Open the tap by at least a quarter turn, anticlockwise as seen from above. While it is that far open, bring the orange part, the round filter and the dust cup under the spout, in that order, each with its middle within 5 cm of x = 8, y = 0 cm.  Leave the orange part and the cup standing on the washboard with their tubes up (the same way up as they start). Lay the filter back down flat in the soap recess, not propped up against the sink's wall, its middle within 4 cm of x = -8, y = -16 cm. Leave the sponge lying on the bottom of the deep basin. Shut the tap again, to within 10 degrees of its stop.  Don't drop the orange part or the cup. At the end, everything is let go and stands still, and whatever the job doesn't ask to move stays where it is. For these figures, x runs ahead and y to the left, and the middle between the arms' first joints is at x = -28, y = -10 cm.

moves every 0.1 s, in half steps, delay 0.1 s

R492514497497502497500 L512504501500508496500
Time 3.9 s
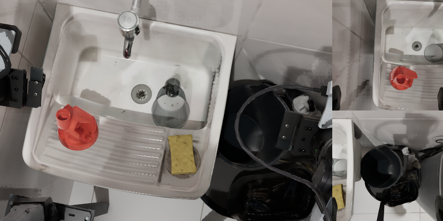C579 R570691282510588547598499481098 L434694305506589545598503482098

R486528493492504497500 L521508504503518492500
R461554491487502495500 L538504512510530487500
R443566490487502490500 L549494517516540482500
R423586488483500490493 L562492527520550476494
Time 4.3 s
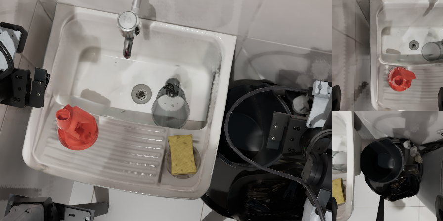C579 R565699281509591540599497484098 L436696307511588545597501475098

R416598487480500489493 L572496534520558471494
R412612489475500489493 L579496535524562470494
R411620492473502488500 L582494536524564470500
R410620494473502488494 L584490531526566469495
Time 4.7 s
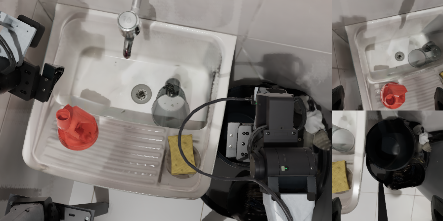C579 R548717279510596527599491493089 L445697314533581549587494451091

R407624493473502488500 L586486530527568468500
R403620489474500490495 L590474530532570468495
R399618486473498493500 L593460531536572468500
R406618485473498494494 L589458528536570468495
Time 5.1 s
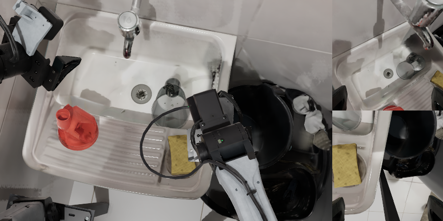C579 R531738278515598510599485502082 L455697321557570544567492427085

R409618483474498496500 L589454528539570470500
R430614485479500496500 L587452527540568467494
R449608488485498496500 L583454524538566468500
R471592493492500497500 L568460520532554473500
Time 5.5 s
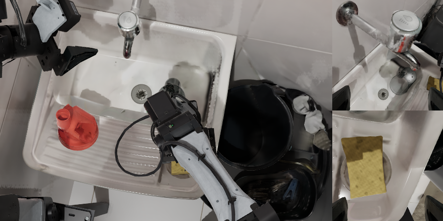C579 R518755277518598499598482508077 L465698326574559532544493411079

R481578497 L553466516527542477500
R486548502501502502500 L534464507520528482500
R486528504502500504500 L524464500516518486500
R487512501 L519462498513512490500
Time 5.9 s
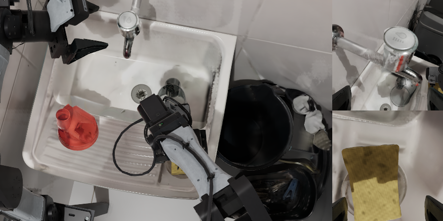C579 R515769278519598497598481509077 L472699331584550520525497403077

R490508498 L516464497511510491500
R493508494 L516466497509508491500
R493508494 L517468499509508491500
R493508494 L514474498506506493500
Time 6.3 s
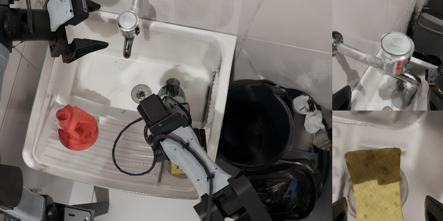C579 R514769278519598498598482508077 L473696330586548519522500402077

R493508494 L508484499504504494500
R493508494 L504494498
R494506496
R497504499
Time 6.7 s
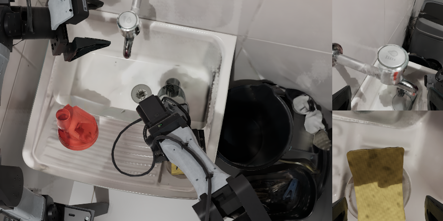C579 R514770278518598497598482509077 L474694330588545518520502402077

hold
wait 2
R503504501 L502516499495496502500
R504508500 L504528500488494503500
R508520503498498501500 L512532497487492506500
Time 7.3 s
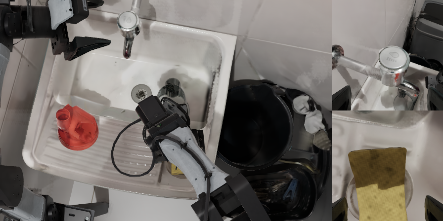C579 R513770278518598497598483509077 L475693331588544519520503402077

R510530509 L515532493486490508500
R509540511497498503500 L524528494489490509500
R509542511 L528522494492492508500
R511536510497500503500 L530518493494492507500
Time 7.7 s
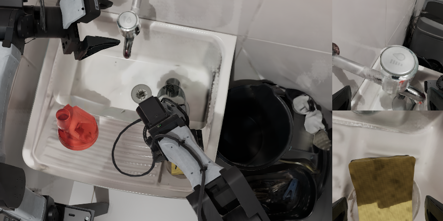C579 R513776279516599498598484509077 L479698332587546518520500402077

R509530511 L528516494495492504500
R509518509499500503473 L522514495495492504500
R510512507499498503473 L516512493495492504500
R513504501497498499488 L508508492495492504500
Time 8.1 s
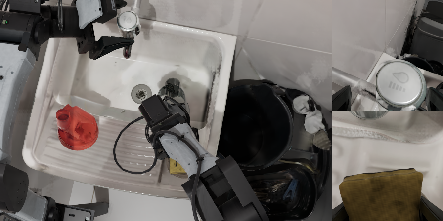C579 R512781281513599498599487509059 L485700333587546519520501402077

R521502497496498495495 L500506491498492505500
R516502497498500495495 L494502492498492505460
R511502495498502496495 L493500490500494504460
R504482514504502498505 L498492490501498502477
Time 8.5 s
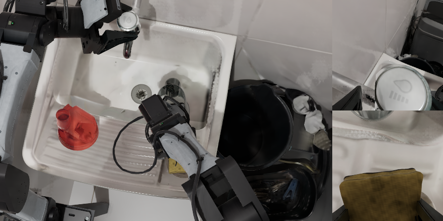C579 R511781281512599499599488510055 L487701333587546518520499402048

R500462529507502501500 L495484502506498499493
R489442535513502499500 L490494502502492504494
R482426543518502496500 L483504501499486507494
R457406561530502498500 L481506502494476507504
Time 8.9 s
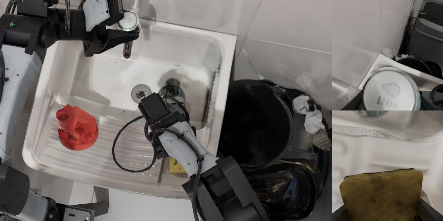C579 R512779281513599496599487510055 L488701332587546517519499402039

R434390573539500500500 L479510503492464508500
R407394585547496503500 L476510506491448509500
R398406591550494504500 L474512510491436509500
R402426599547488503500 L470510511492426508500
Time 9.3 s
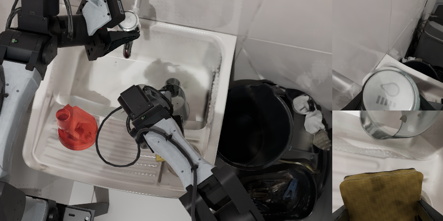C579 R501768289514598511598485510055 L488701332584545529533500405039

R411450601544484500500 L467508515494420505500
R432488618539482500500 L464506514495418504500
R450510628535480500500 L461504515497416503500
R452524633531478501500 L458502514497416503500
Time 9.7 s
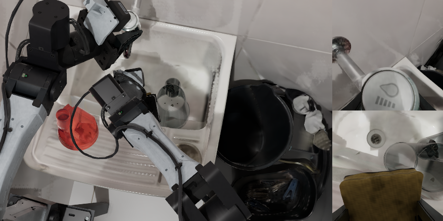C579 R486764305507594532598487515055 L487701333570545555561501421039

R450530634530474504500 L457498511499416503500
R449534632528474505500 L454496510503416501500
R447536622523472507500 L453494508504416500500
R451552596512472508500 L456486509504418500500
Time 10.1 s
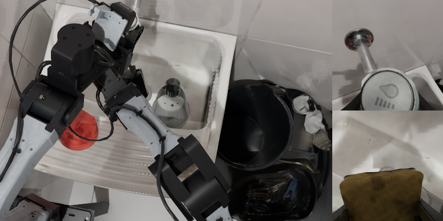C579 R477773324498589546596489525055 L486701333547546575585500447039

R457568576501474508500 L459478512507418501500
R471594539484476503500 L460474509509418500500
R481612515473478499500 L461472506509418500500
R487620499466478498500 L465468505511418500500
